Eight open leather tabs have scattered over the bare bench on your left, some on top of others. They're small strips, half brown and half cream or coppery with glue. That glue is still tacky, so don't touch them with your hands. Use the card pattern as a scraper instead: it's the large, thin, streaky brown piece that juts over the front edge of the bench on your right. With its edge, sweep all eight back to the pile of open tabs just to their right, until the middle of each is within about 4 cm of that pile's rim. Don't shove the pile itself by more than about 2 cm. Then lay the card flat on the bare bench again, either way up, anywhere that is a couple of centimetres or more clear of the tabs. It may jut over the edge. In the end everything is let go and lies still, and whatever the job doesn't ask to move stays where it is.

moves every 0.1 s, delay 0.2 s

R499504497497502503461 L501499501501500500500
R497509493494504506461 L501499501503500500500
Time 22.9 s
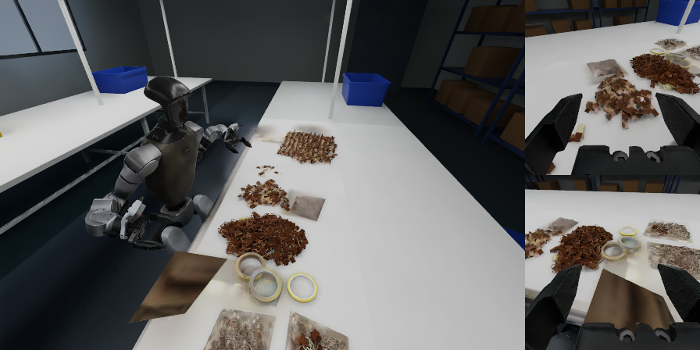C533 R437623356596529505504503400083e375626392 L481623487571525434432499427082e415632495

R494519485486509513476 L502497503505499500500
R491527479481512519494 L503496504508498501500e492487514
R489532475476514523500 L504494505510498501500e491483518
R488533473474515525500 L503493503509499501500
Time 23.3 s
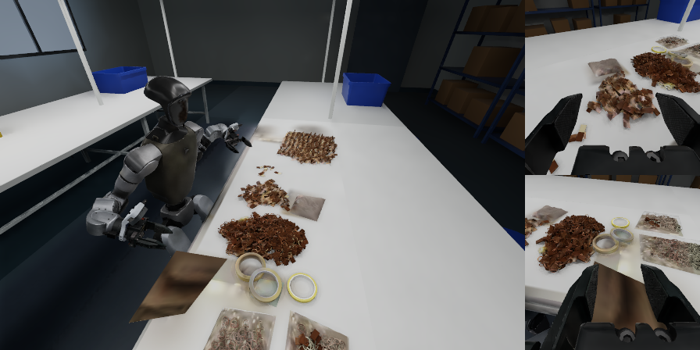C533 R436628352592538495497493400045e374625393 L481623488571528435432502426082e416631497

R488532474473514524500 L505492503508499499500
R487531475473513523500 L504494505509498500500
R484527484470506516500 L504494506510498500500
R481523493468498511500 L504494507511497501500e498485513
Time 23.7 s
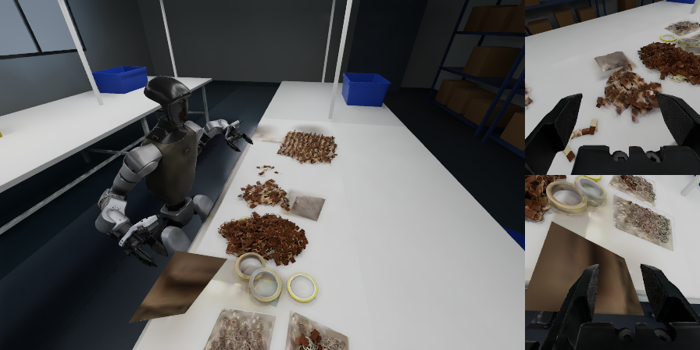C533 R431639343574557465486462408044e372624397 L483621490572536440433510426082e414626502

R479518503466489505500 L504494508511497501500e498484514
R480514509465483502500 L503494507510498501500
R479513514465480500500 L504493507509498500500
R479513516465479500500 L504493507510497500500
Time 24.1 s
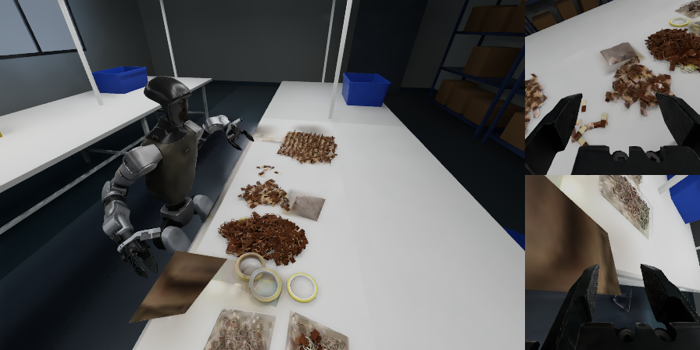C533 R422648340567549444492430429044e370622406 L484619492572544447435519426082e415621507

R477514517467480500500 L504493508510497500500
R475515516469481500500 L504494509510497500500
R480513514477486500500 L504495508508497500500
R483511511485490501500 L503496507506497500500
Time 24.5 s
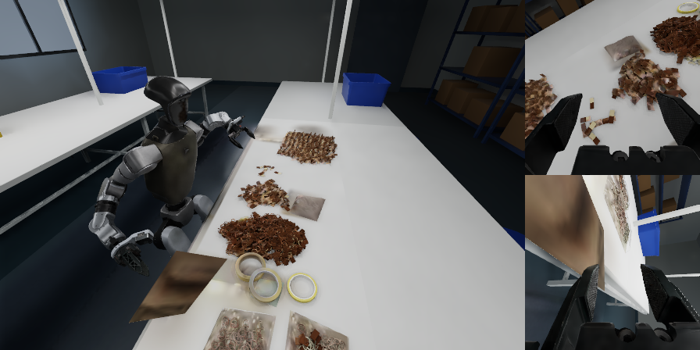C533 R415652344580523445504406466044e368621407 L486617493572550453435526428082e416618510

R489505506492496501500 L501497505503497500500
R494502502497498501500 L501498505502498499500
R498500501 L501498504
L501498504
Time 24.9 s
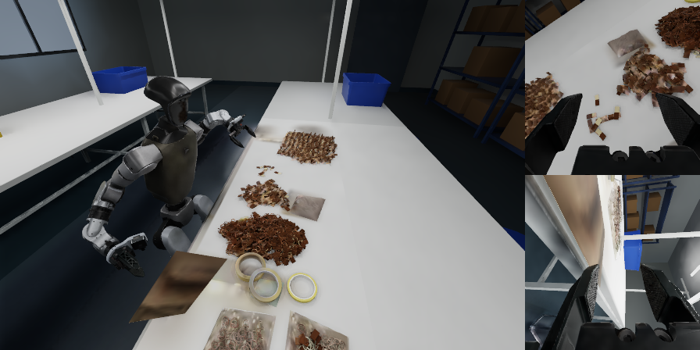C533 R411655347586514451508401485044e368621402 L486616494573553457436529429082e417616511

L500499504
L500499504
L500499502
hold
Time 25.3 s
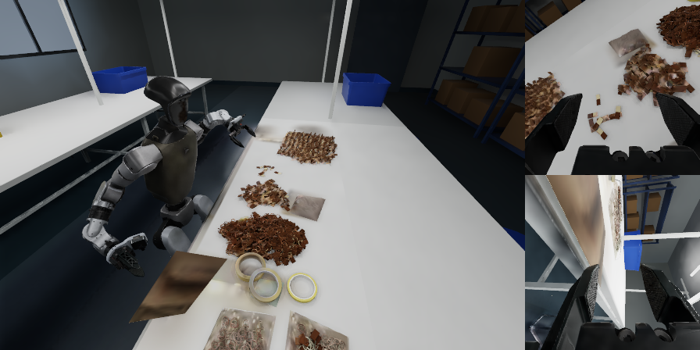C533 R411655347586514451508401485044e368621402 L486616494573553457437531429082e417616511

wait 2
R500504499498500499500
R502508499497501498500
R505522500494502498500
R508530501491502497500
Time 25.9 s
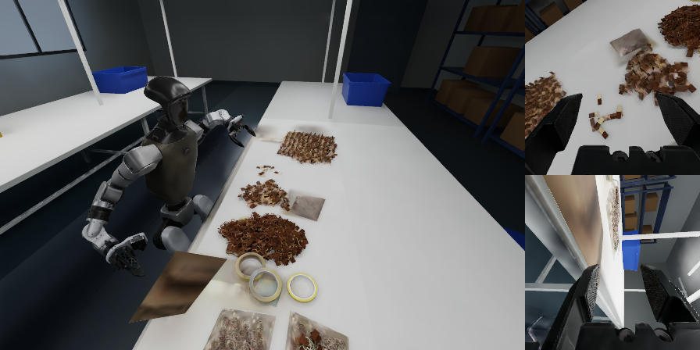C533 R411655347586512450506401486044e369622402 L487616495574553458437531429082e417616511

R511533501491502497500
R511530500492501499500
R514521496496500501500
R516515494
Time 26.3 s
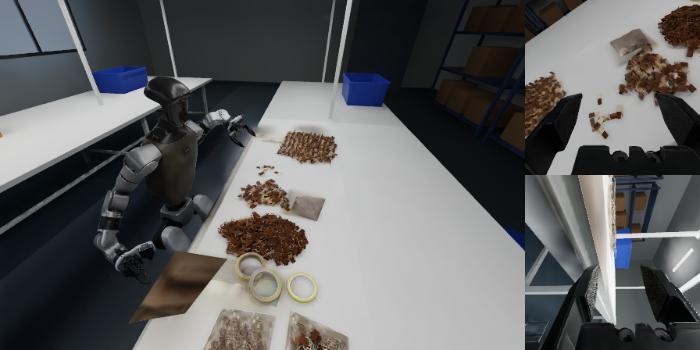C533 R414663346585501447499400497044e375627397 L487616495574553458437531429082e417616511

R517508493
R519506492
R516504493
R512503494
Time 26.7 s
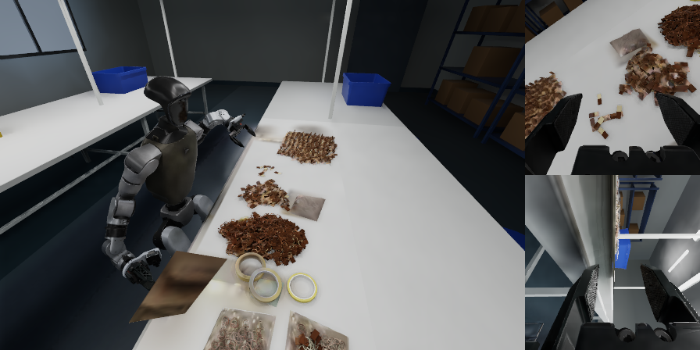C533 R420667343585500447500400500044e381630393 L487616495574553458437531429082e417616511

R507502497
R505502499
R504501501
R504501501
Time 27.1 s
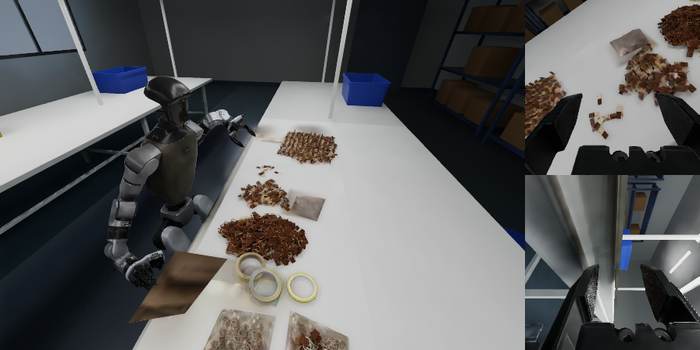C533 R422667341585501447501400499044e383630391 L487616495574553458437531429082e417616511

R504501501
R503502501
R503501501
R502501501
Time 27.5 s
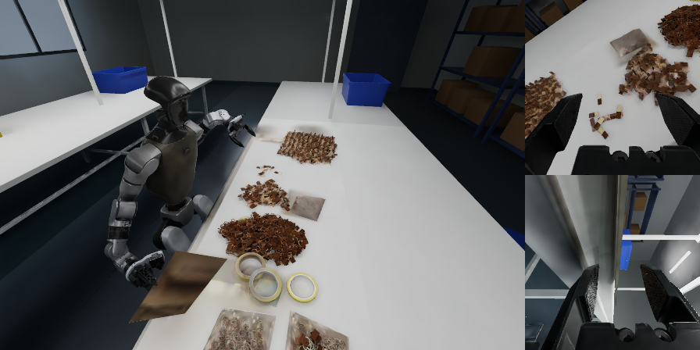C533 R423667341585501447501400499044e383630391 L487616495574553458437531429082e417616511

hold
hold
hold
hold
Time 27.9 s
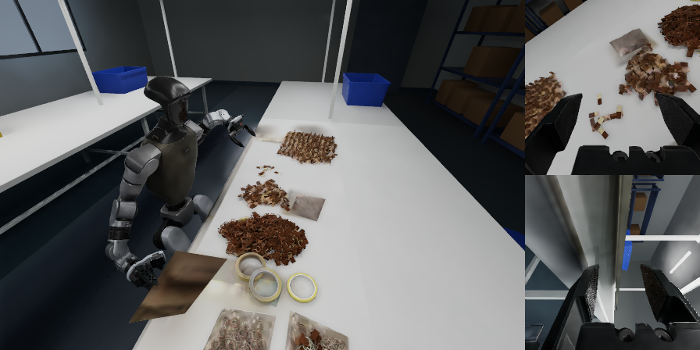C533 R423668342585501447501400499044e383631391 L487616495574553458437531429082e417616511

R500500500499500499460 L502500497501501500462
R500500500499500499460 L504501495502502499462
R500500500500500500471 L507502488504505498476
R500500500500500500491 L510502482506507496495
L512502478508509495500
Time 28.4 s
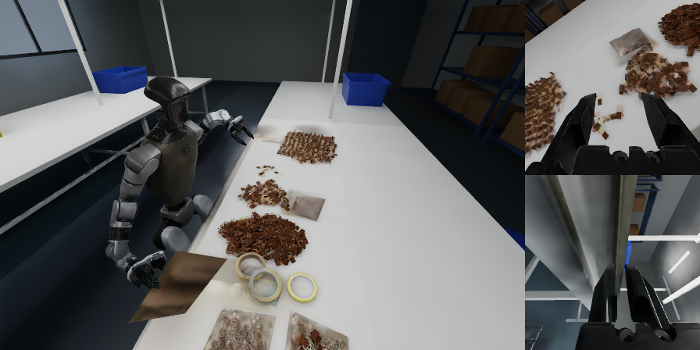C533 R423668342585500447500400500006e383631391 L487616494574553458437532429048e417616511

L513503477508509494500
R501495500500499500500 L513504476508509494500
R503489501500496500499 L513504476508510494500
R508473503500491500499 L513503476508510494500
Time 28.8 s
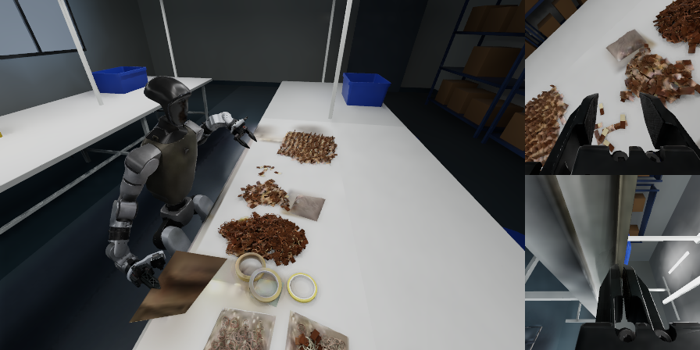C533 R423667342585500448500400500002e383630391 L491617487573553456433541438045e421616512

R514460505500486499499 L513503477508510495500
R528454513499483499499 L513503477508509495500e514490505
R538456522499482500499e484489506 L513504477508509495500e515489505
R549463532498483502499e490495511 L510505476506509493500
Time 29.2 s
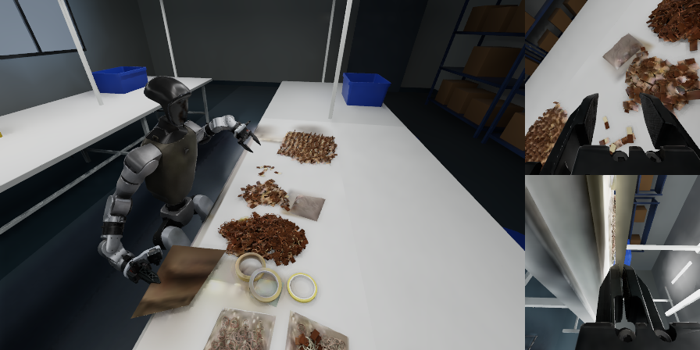C533 R426660343591504458504400499002e378628393 L496618480571553453430551451045e425615513

R556470540499483503499 L507505474504509492500
R561473544499484504499 L501505473504509488500
R560474545498484505499 L495505470503510485500
R560473545498484505499 L491506469502510483500
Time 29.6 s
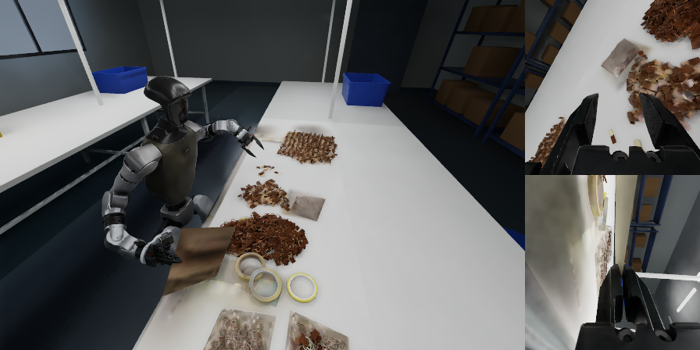C533 R443650355597509478510400500002e375627397 L499621472570551450430560462045e428613514

R560474546499484505499 L490506468501510482500
R559476546499484505499 L489505466501511482500
R558476548500484505499 L488505466501511482500
R557478548500484506499 L487506466501511482500
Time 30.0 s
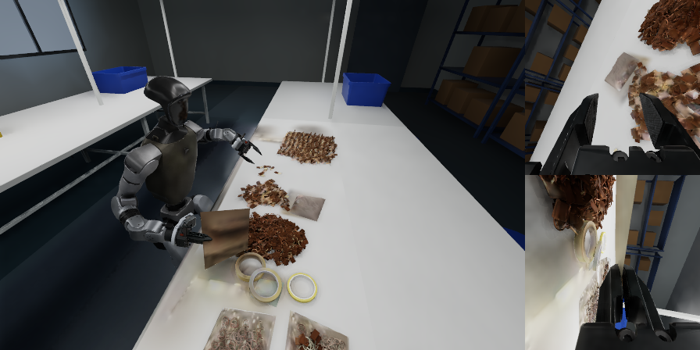C533 R464643370598518497518402505002e382631396 L497624463574539445439573470045e425616512

R557478549500484506499 L487508466501511483500
R557479549500484507499 L487508466501511483500
R556481549501484507499 L486507466501511483500
R554483548501484508499 L490507467500510485500
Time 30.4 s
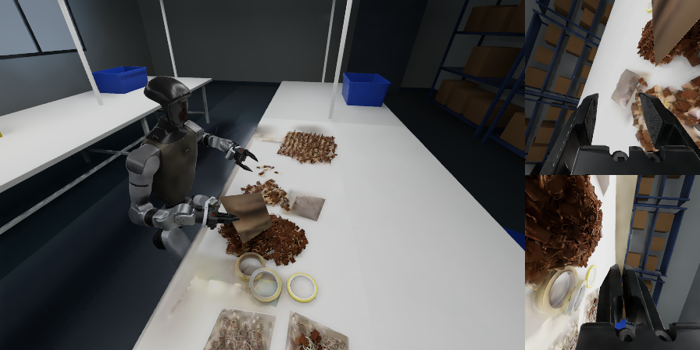C533 R485635386595526515525404511002e399636392 L493627452574525437452585477045e423618511

R552484547501484508499 L494506467500509487500
R540488537500488506499 L504505469500507492500
R528492527500491504499 L511504471500504496500
R514494516500495501499 L517504473
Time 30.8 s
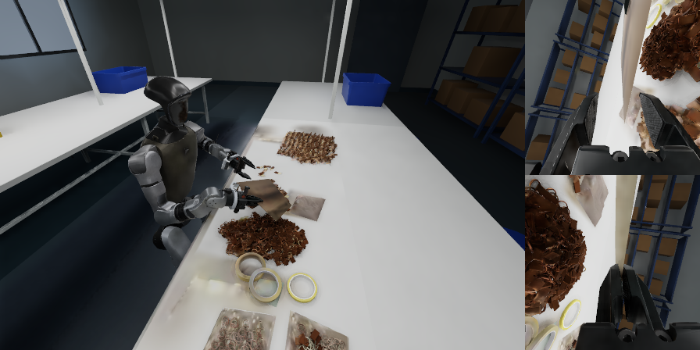C533 R504629401588535532531406516002e421633389 L492629442571513430466592482045e427623507

R508492510501497499499 L518505475
R504490507501498497499 L514505480
R503488506501498497499 L509504485
R503487507500498496499 L503501490
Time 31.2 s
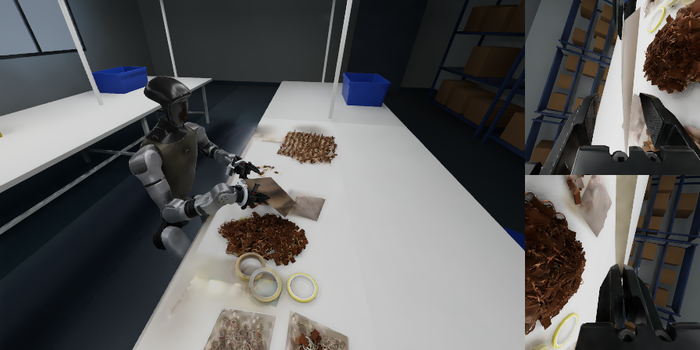C533 R509631405584540536536408518002e428631389 L498630433570511429468593483045e435629501

R504487506500498496499 L500497493
R503490505500499497499 L499495495
R502493503 L499494495
R501497501 L499494495
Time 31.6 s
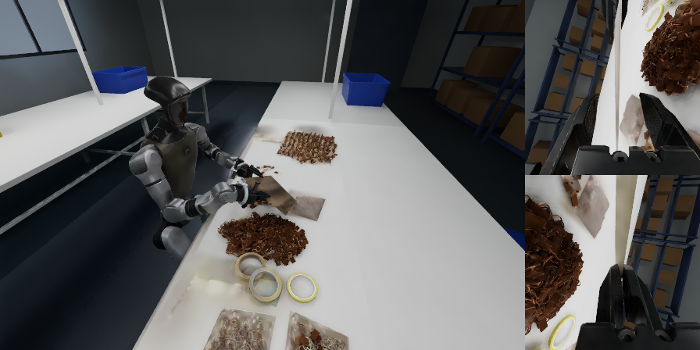C533 R509629406585538537534408518002e428630389 L500632431570513430467593484045e437630499

L498494495
L498496496
L498496497
L499497498
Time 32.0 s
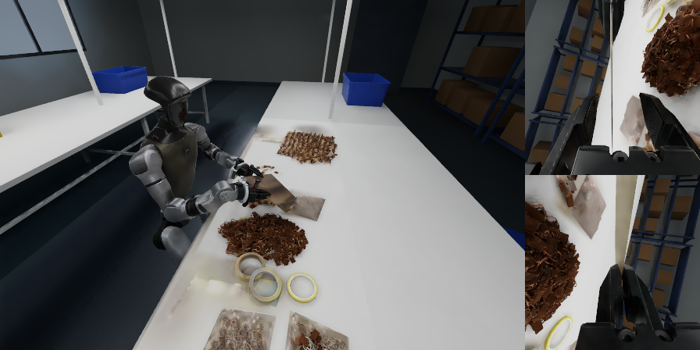C533 R510628406585537537533407518002e429630389 L500632431569512429467593484045e438630499

L499498499
hold
hold
L500500500500500500460
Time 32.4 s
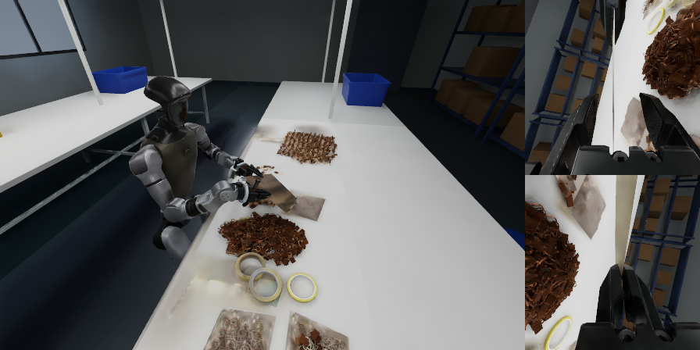C533 R510627406585537537533407518002e429630389 L500631430569511429467593483045e438630498

L501500500500500500460
L501500500500500500471
L500501500500500501490
R500498501 L499503500
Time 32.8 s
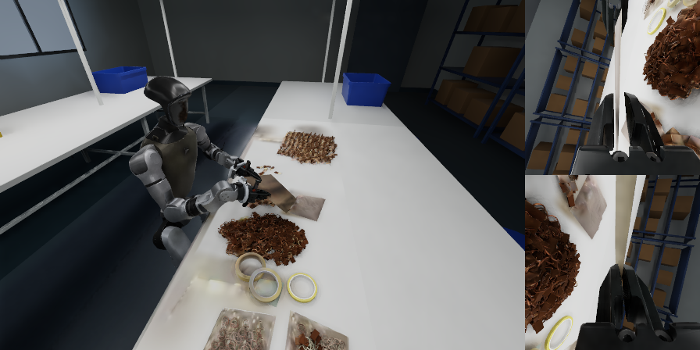C533 R510628406585538537534408518002e429630389 L500630430569510429468593483006e438630498

R500498501 L499502500
R500498501 L499503500
R500498501 L499502500
L500502500
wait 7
R500499500500500499540
R500499500500500499540
R498500500500500500531
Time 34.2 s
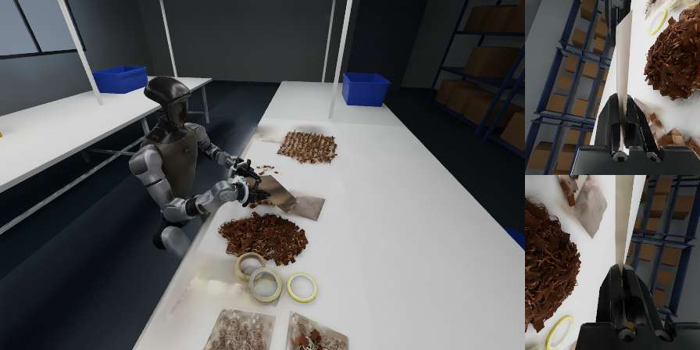C533 R510628406585537537533407518007e429630389 L500630430569511428468593483002e438630498

R496503498499500502511 L501496501
R488501494 L503492506
R480499489 L505490512
R470495482501502502500 L508485530497499500499
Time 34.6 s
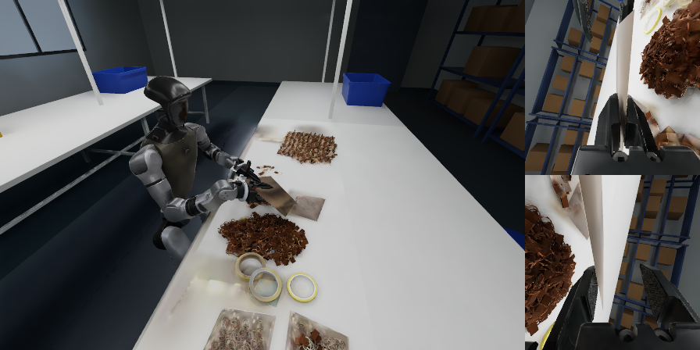C533 R509626407586535538531406517043e428631389 L500632430569513429466593484002e437630499

R465492477502503502500 L511480545495497501499
R464495470506508501500 L511480559488490507499
R465497466509511501500 L510482565482484511499
R466501462512514501500 L508486571477479514499
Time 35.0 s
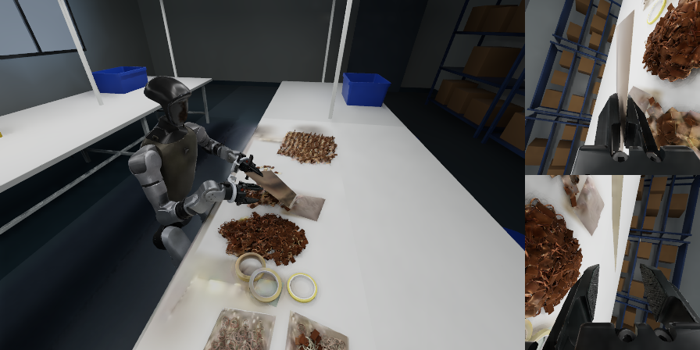C533 R499623401586535537532406514043e421633388 L502630442571515431463591481002e434625505

R466501460513515501500 L506486571476477514499
R466502459513515502500 L506489573475476516499
R466502459513515502500 L505491574476476517499
R468503460513515502500 L504493575476476518499e481497498
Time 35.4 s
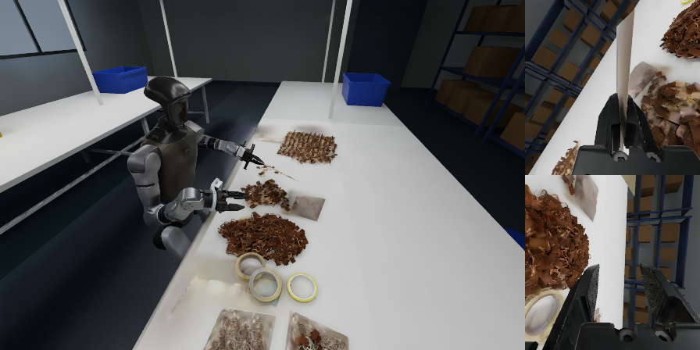C533 R487622389592529527532405494043e410636388 L503629467583515447455574450002e422620509

R468504462513515502500 L503495576476475518499e488497499
R475504470510511502500 L503496577477475518499
R481505478507508502500 L502499577477476519499
R489506488503504503500 L503506572481480516499
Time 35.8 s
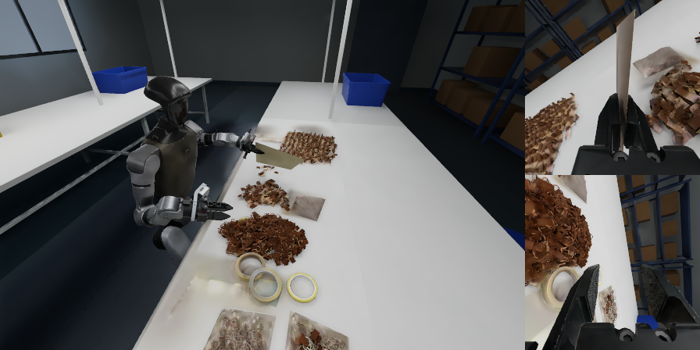C533 R477622376596525516528408474043e401636390 L504628492592523467460544420002e416619509

R493508493501502504500 L505512567485483512499
R496508496500501504500 L508522557492489506499
R496508497500501504500 L510528549496494502499
R496509497500501504500 L507530535
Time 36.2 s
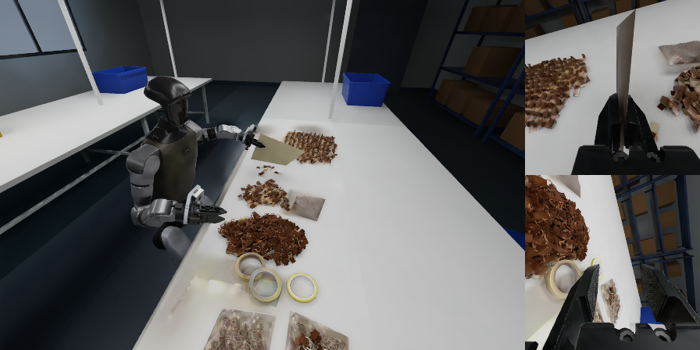C533 R474621372596523512526409468043e398636390 L506632514592535481473518405002e419617511

R496509497500501504500 L503527524
R498507498500500503500 L500521513
R499504498 L499518507
R499503499 L497516505
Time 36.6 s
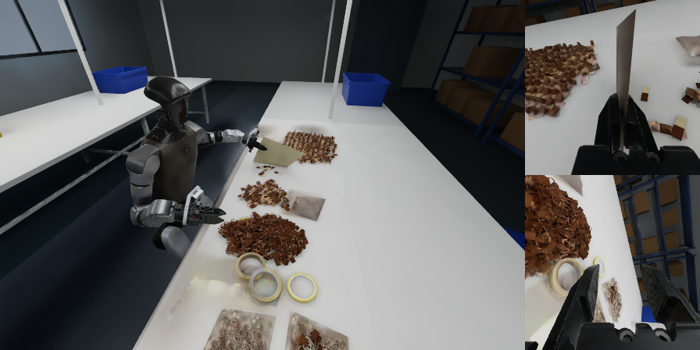C533 R473622372596525512528409468043e398635390 L509641524592535482476515404002e425619510

L496515504501499503499
L496513504501499504499
L495512504500498505499
L494512505500498505499
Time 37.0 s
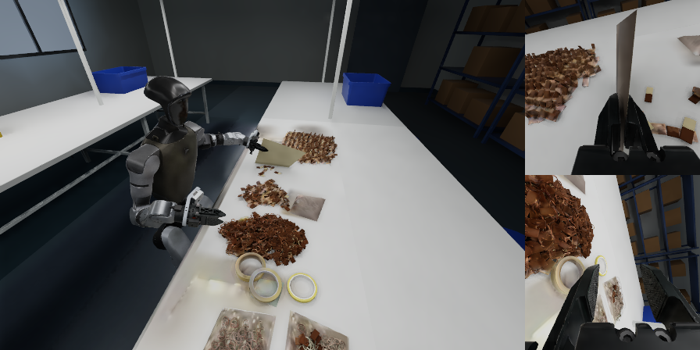C533 R473623371596527512529410468043e397635390 L510643524593531482476518405002e427621509

L494512504499498505499
L494512505499498505499
L494512505499498505499
L494512505499498505499
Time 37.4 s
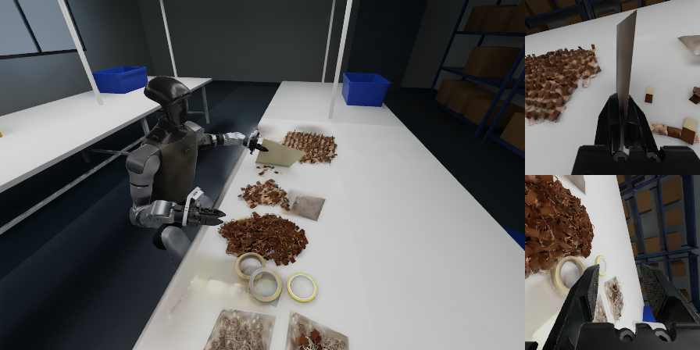C533 R473623371596527512529410468043e397635390 L510643524593531482476519405002e427621509

L494512504499498505499
L493512498499498505499
L492511492499497505499
L490511479499496505499
L489510469499496505499
L489509463499497505499
L489509462498498505499
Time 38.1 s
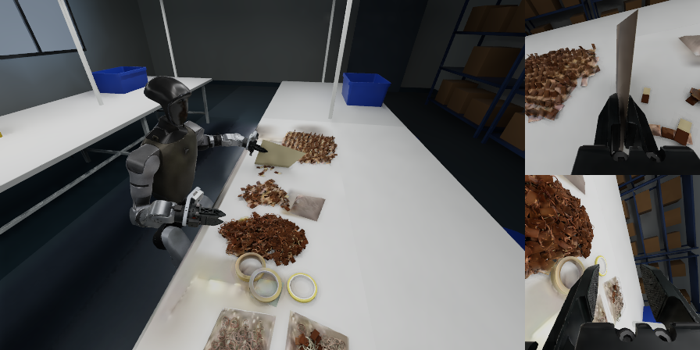C533 R473623371596526512529410468043e397635390 L509643520594531486479520404002e423622508

L488510462498499505499
L488510462499500505499
L488509462500501505499
L488510463500502505499
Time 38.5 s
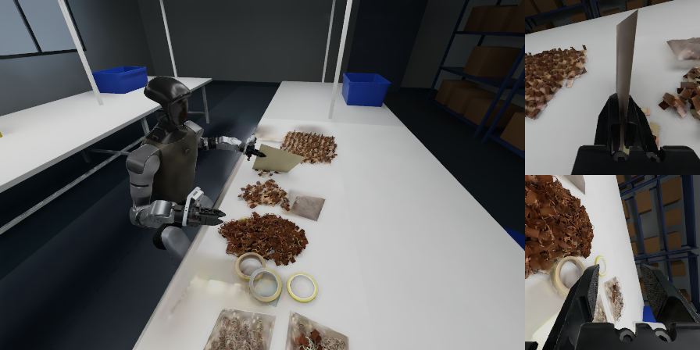C533 R473623371596526512529410468043e397635390 L506643507594531488482518403002e417624505

L488510467500507505499
L489510471500511504499
L490510479501512505499e496499499
L491510484501511505499
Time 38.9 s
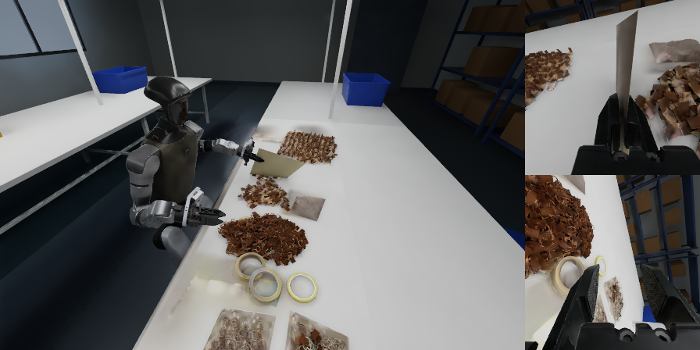C533 R473623371596526512529410468043e397635390 L504643494593532483477518404002e415626503

L493510492501506505499
L495510498500502504499
L495510500500501504499
L495510501500501504499
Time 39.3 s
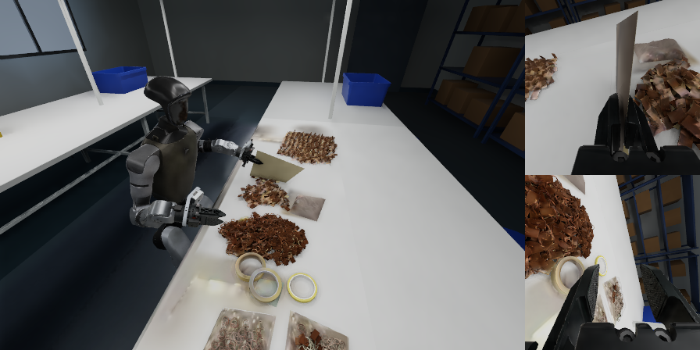C533 R473623371596526512529410468043e397635390 L503643489591532474467518407002e414626503

L495510501500500504499
L496510502500499505499
L496510502500499505499
L496510502500499505499
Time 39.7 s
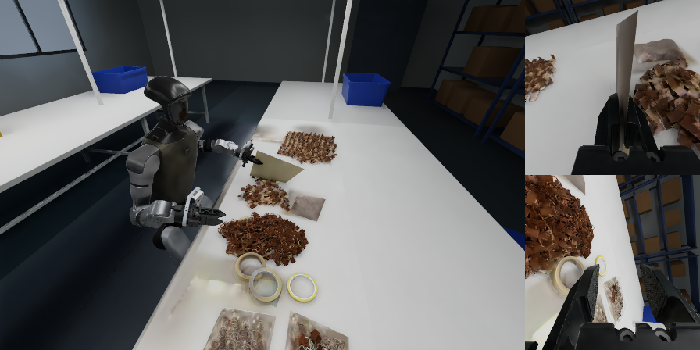C533 R473623371596526512529410468043e397635390 L502643489591532473466518408002e414626503

L496510502501500504499
L496510502500500504499
L496509502500500504499
L496509502500499504499
L495509500500499504499
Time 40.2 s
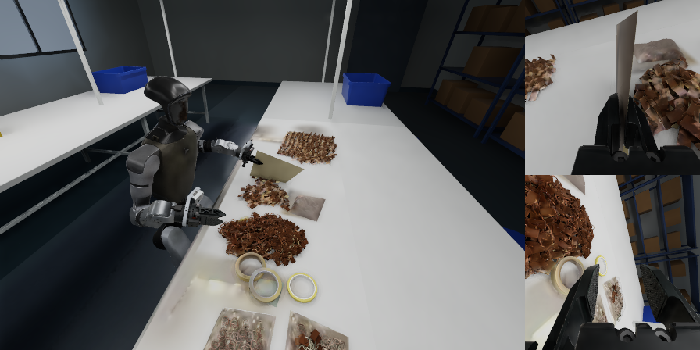C533 R473623371596526512529410468043e397635390 L502643489591532473466518408002e414626503

L494509498501499504499
L494509497500498504499
L495509496500497504499
L497509494500490504499
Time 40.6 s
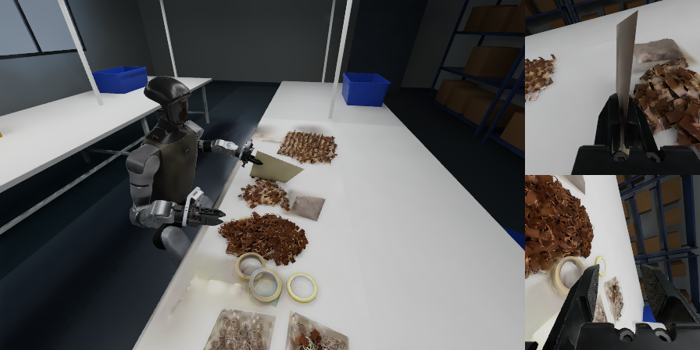C533 R473623371596526512529410468043e397635390 L502643488591532474467518408002e414626502

L498509493500484504499
L499509492500478504499
L499510491500476505499
L499510491501476505499
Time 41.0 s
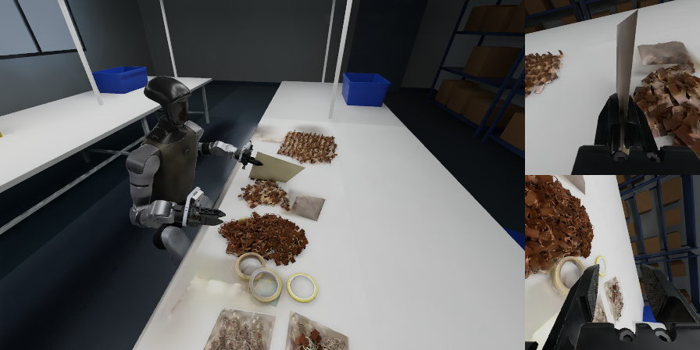C533 R473623371596526512529410468043e397635390 L503643486594531486480517404002e414629498

L498510490501476505499
L497510492502481505499
L496510494502486505499
L496510496502493505499
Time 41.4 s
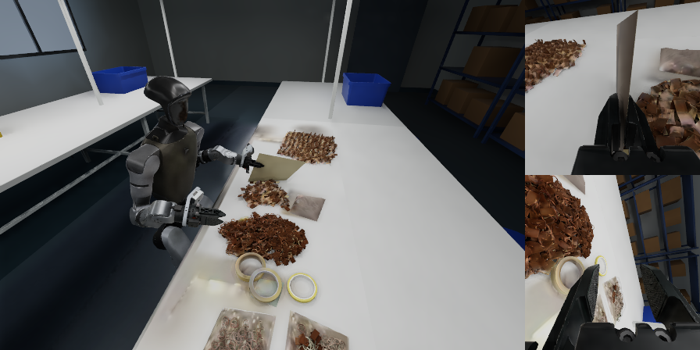C533 R473623371596526512529410468043e397635390 L504643483594532514510515402002e419636488

L496510497501497504499
L496510497501500504499
L497509497500501504499
L497509497500501504499
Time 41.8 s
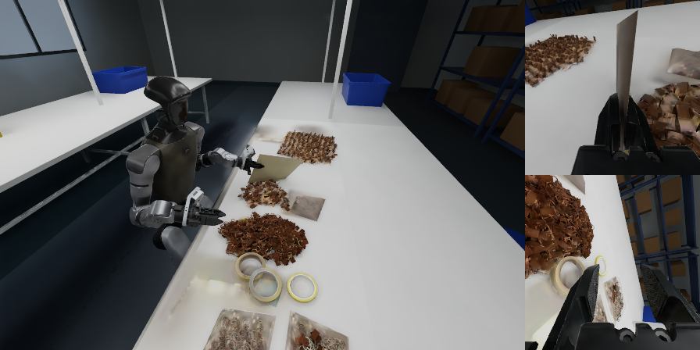C533 R473623371596526512529410468043e397635390 L504643482592532524519517403002e421638484

L497509498500500504499
L497509497500501504499
L496510497500501504499
L496504500500501504499
L496497503500501504499
L493484511500501504499
L492472518501501502499
